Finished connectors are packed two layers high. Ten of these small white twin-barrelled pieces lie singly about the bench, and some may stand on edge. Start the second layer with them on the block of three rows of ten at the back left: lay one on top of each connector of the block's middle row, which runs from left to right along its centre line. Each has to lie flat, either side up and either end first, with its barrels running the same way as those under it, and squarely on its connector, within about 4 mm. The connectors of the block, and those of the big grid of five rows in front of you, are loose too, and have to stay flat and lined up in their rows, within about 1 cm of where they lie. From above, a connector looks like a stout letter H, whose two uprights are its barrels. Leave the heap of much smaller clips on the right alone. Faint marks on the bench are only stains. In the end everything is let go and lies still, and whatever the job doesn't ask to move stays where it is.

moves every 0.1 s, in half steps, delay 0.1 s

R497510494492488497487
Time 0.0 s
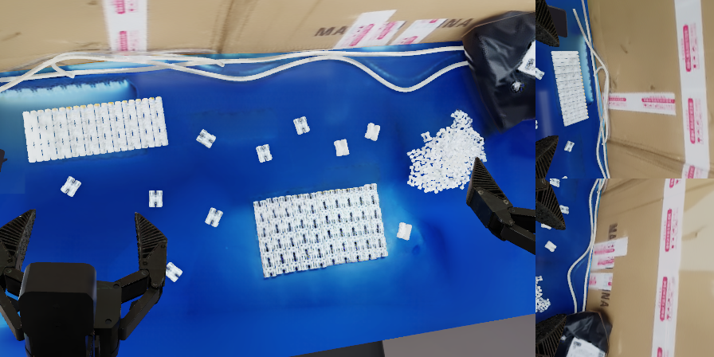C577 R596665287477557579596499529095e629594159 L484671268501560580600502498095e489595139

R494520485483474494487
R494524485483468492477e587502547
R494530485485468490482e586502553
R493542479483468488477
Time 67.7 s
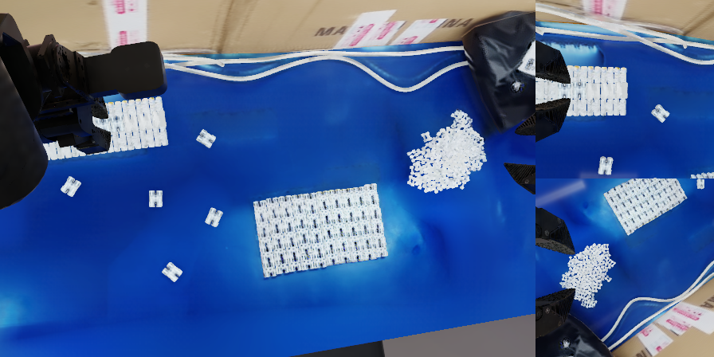C577 R610684285469594514539500592044e669592212 L484712295525597505517500401019e439601228

hold
L500502500500500500514
L500500500500500500510
L500500500500500500507
hold
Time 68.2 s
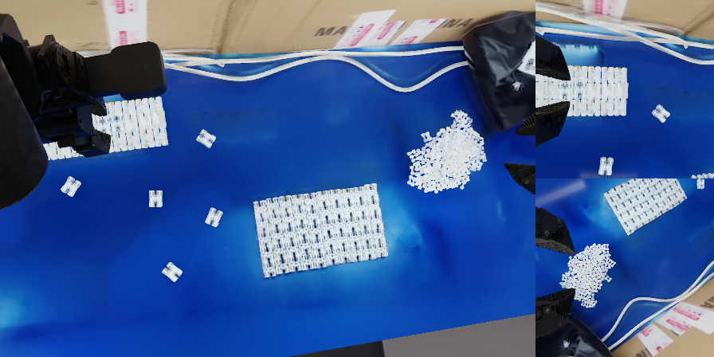C577 R610684285469594514539500592044e669592212 L484712295525597505517500401027e439601228

hold
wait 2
L500484500
L500468500
L518458488500510500517
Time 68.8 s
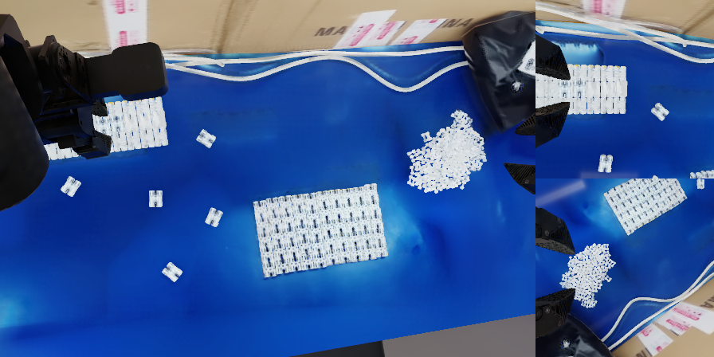C577 R610684285469594514539500592044e669592212 L484711294525597504516500401028e439600228

L535454478500522500517
L551468464500526500513
L555480461502522500505
L554488456500520498500
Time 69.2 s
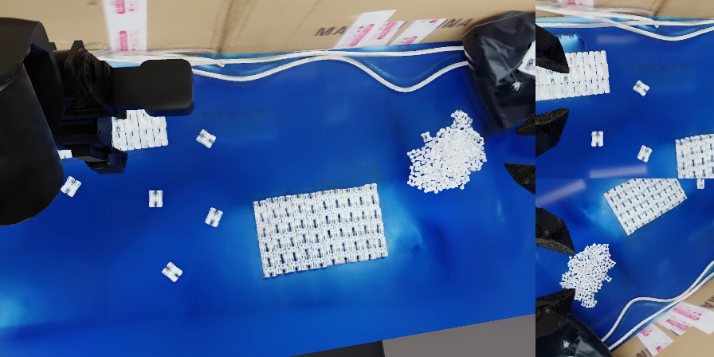C577 R610684285469594514539500592044e669592212 L492704289525597501503500400043e436598227

L554492454498520498500
L554498454500520500500
L558498455500520500500
L558502455498520500500
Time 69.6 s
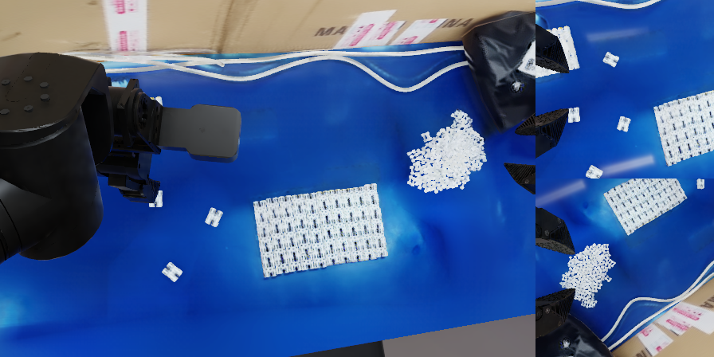C577 R610684285469594514539500592044e669592212 L503703280525597498488501401044e437599227

L556506457500520500500
L549504462500518500500
L534502472498512500500
L524508483500512500500e512516498
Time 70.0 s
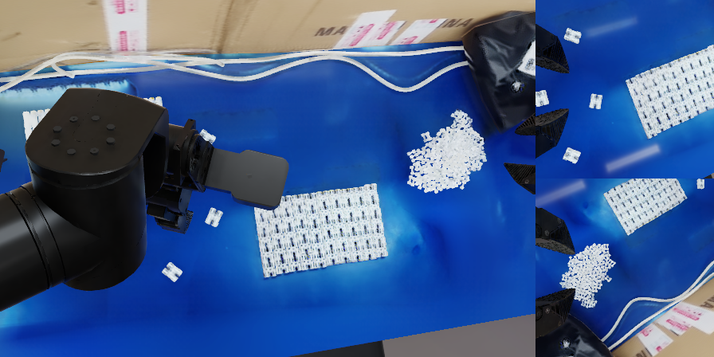C577 R610684285469594514539500592044e669592212 L513704271525597494475500403044e440602228

L522512487500512500500e512516498
L523516481498510498500
L516514486500508500500
L512512487500506500500
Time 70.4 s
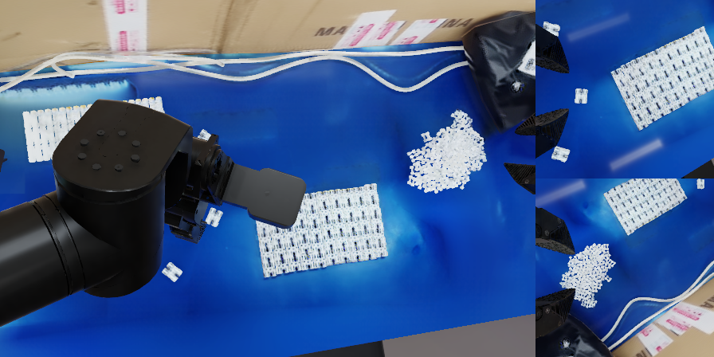C577 R610684285469594514539500592044e669592212 L517706269525597492468500405044e442604228

L511508489500506500500
L509508491
L509508491500506500500
L509508491
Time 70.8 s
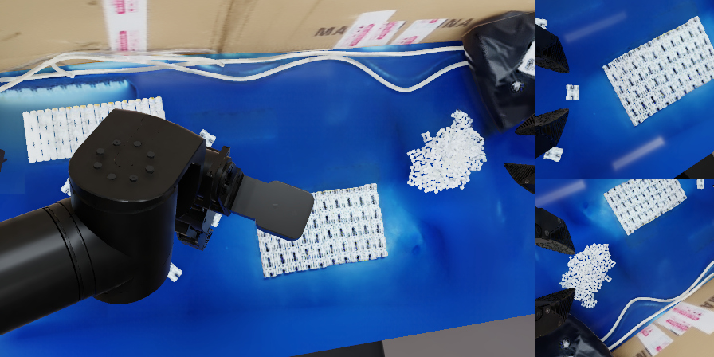C577 R610684285469594514539500592044e669592212 L520708267524597491464501407044e443605228

L507506495498504500500
hold
hold
hold
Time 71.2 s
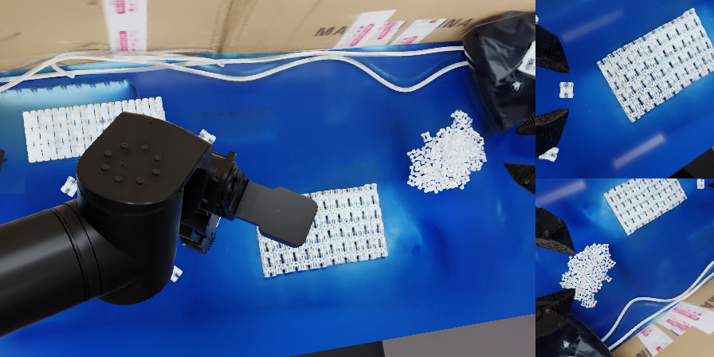C577 R610684285469594514539500592044e669592212 L521709265524597490462500408044e444606229

hold
L498510502500500500496
L498518502
L498518500
L500516498
